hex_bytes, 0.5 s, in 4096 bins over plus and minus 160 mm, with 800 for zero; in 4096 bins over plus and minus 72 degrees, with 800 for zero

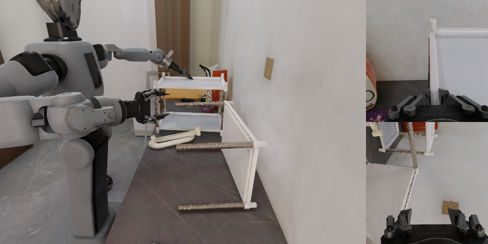R -52 221 637, 66 15 73, 3 -98 17, 61. L 66 325 1513, 85 53 -9, -10 -1 -100, 14. Camera 646, 0 41 91, 100 0 0

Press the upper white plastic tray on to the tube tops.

80080080080080080065391887974A7FD8107FEA48
